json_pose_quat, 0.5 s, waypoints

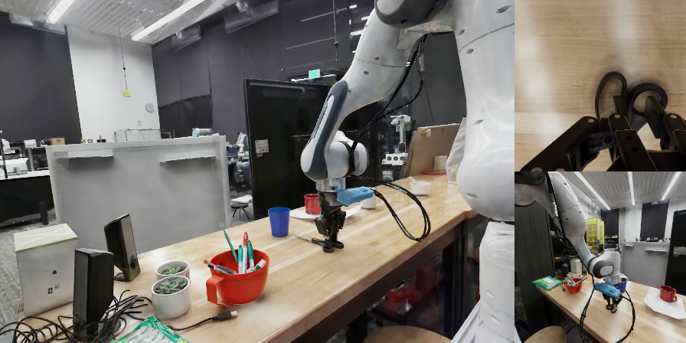R 453 -175 26, 0 0 -100, 2 100 0, 27. Camera -40 539 361, 75 -65 -12, -66 -75 -6
{"arm": {"position": [0.453, -0.175, 0.026], "rotation": [0.002, 0.012, 1.000, 0.001], "gripper": 0.027}}

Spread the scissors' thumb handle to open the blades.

{"arm": {"position": [0.457, -0.177, 0.016], "rotation": [0.003, 0.011, 1.000, -0.001]}}
